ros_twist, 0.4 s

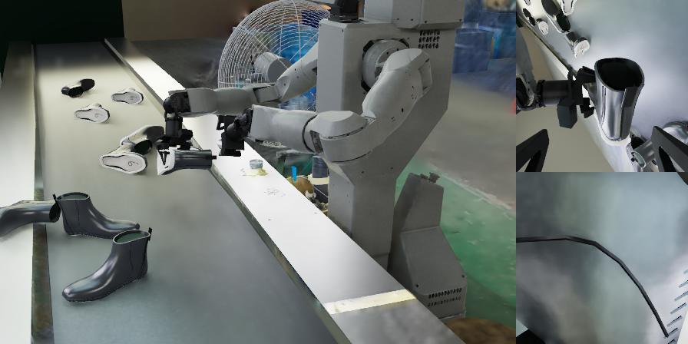R 579 -278 179, 16 44 -88, 95 19 27, 58. L 454 -115 292, 26 -82 -51, 12 55 -82, 83. Camera 961 1642 854, -32 -88 -34, -94 34 0

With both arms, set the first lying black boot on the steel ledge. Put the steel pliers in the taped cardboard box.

right_twist: {linear: {x: 0.000, y: 0.000, z: 0.000}, angular: {x: 0.00, y: 0.00, z: 0.00}}
right_gripper: {position: 0.018}
left_twist: {linear: {x: 0.017, y: 0.013, z: -0.011}, angular: {x: -0.03, y: -0.06, z: -0.04}}
left_gripper: {position: 0.084}
